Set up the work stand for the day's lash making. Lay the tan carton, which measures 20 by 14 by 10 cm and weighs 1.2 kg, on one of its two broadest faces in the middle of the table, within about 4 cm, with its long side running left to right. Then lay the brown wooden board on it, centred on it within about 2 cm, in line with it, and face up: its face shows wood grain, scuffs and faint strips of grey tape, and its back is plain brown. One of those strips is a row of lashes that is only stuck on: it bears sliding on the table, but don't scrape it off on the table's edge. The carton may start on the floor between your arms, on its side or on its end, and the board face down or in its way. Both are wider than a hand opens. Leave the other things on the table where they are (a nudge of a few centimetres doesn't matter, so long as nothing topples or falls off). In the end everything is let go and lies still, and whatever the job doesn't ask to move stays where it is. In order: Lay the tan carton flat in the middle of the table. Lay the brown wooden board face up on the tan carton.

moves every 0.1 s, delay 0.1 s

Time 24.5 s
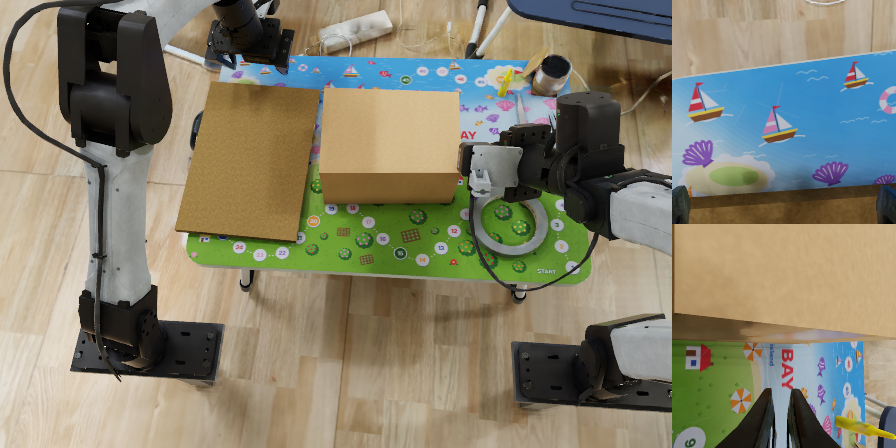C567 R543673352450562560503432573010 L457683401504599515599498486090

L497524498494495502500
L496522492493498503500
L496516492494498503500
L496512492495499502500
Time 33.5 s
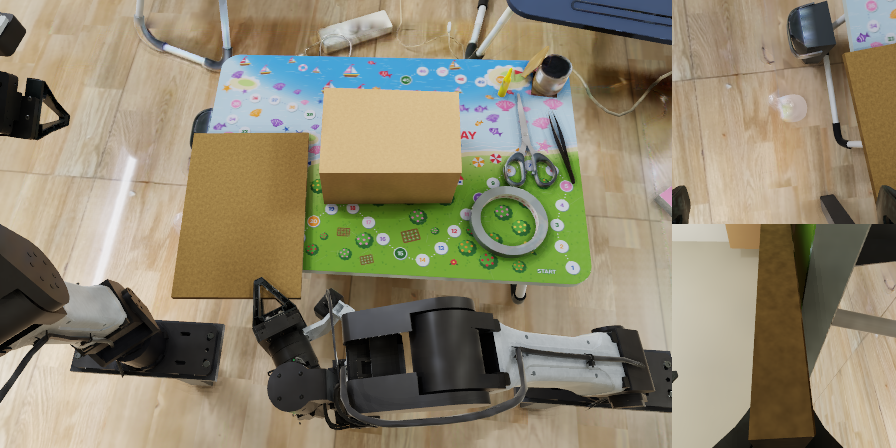C567 R462688305455505589503600496011 L397635344514590541598495479090

R496497502501500500489
R496492503501500502489
R496480503502500504490
R496468503502501507490
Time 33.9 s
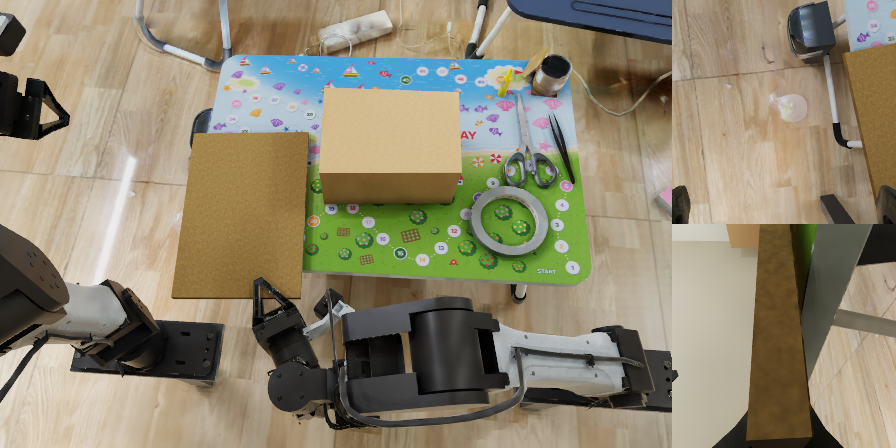C567 R461688305455505589504600496011 L397635344514590541598495479090

R494454501504498506490
R491441500506496505490
R487420496516488496490
R482402491524481489490
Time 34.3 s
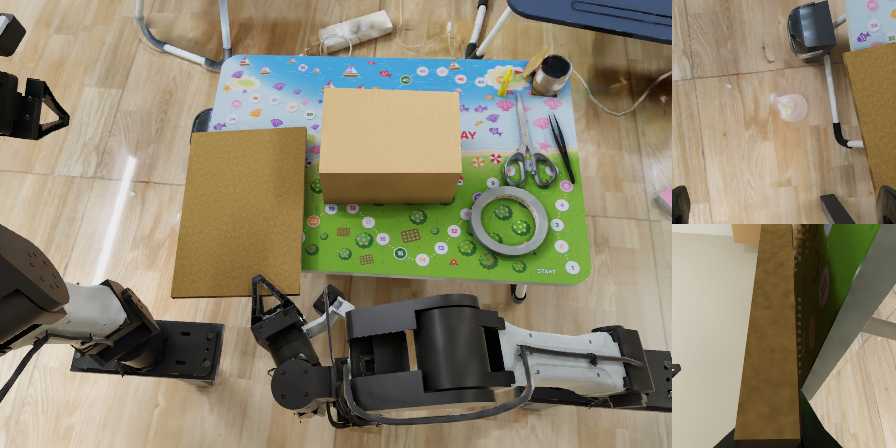C567 R461683305452504588512599503011 L397635344514590541598495479090

R487378491534477486490
R493361492542474487490
R509353499548477491490
R523353505552480495490
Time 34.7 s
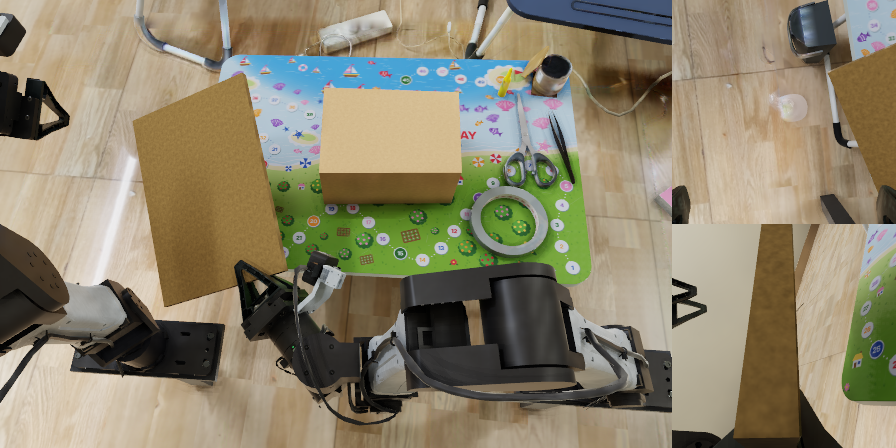C567 R460657305432496573535586537011 L397635344514590541598495479090

R539361510557486498490
R550367511560490500490
R560378508565494500490
R567385505569497500490
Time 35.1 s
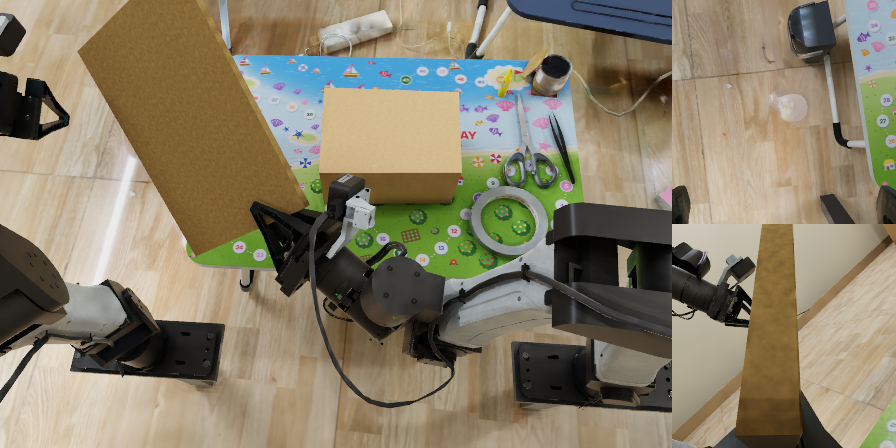C567 R475630315422479560544551574011 L397635344514590541598495479090

R571401501573502498490
R573413498575506495490
R569432496575509491490
R565446494575512487490
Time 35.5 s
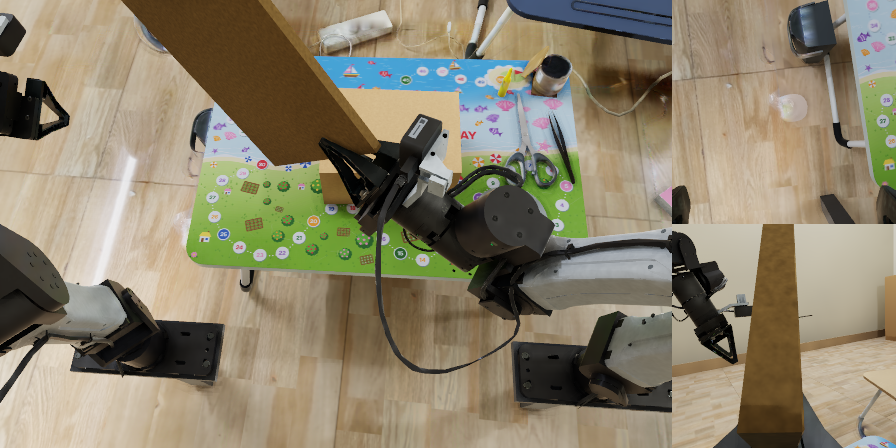C567 R496617326419466549554492584011 L397635344514590541598495479090

R557463495573513482490
R551477496572515477490
R547494501572515471490
R545506506571515466490
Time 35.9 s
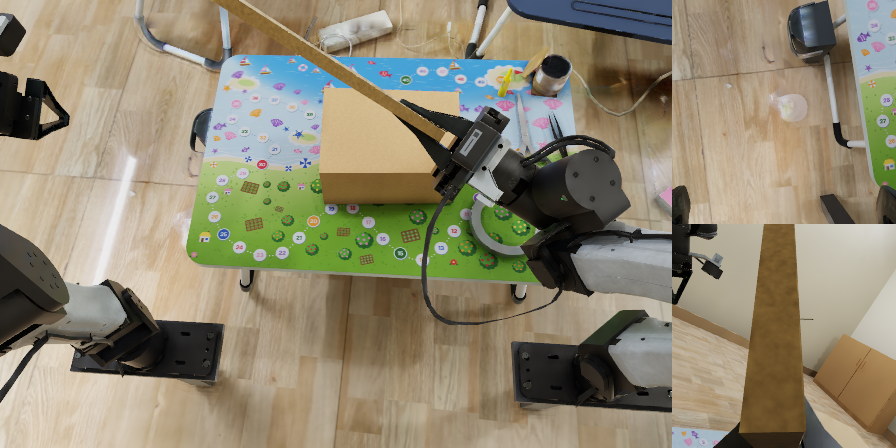C567 R514621334415471544551433554011 L397635344514590541598495479090

R540515510564512466490
R535522513556509466490
R528524511547504471490
R525522510540502475490
